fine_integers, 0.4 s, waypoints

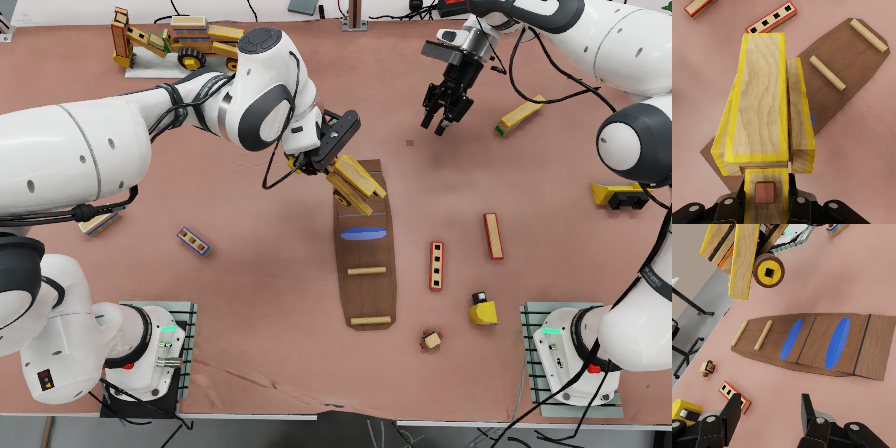R 480 -182 196, -71 43 -56, 71 42 -57, 54. L 356 64 249, -11 -26 -96, -78 62 -8, 32. Camera -49 27 1057, 31 3 -95, 0 -100 -3
47992,-18235,19553,-13130,-17280,1228,5376,35627,6393,24876,12507,-26355,2779,3230

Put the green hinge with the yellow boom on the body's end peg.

49858,-25261,17150,-13347,-20157,920,5385,35556,6388,24882,12494,-26359,2753,5
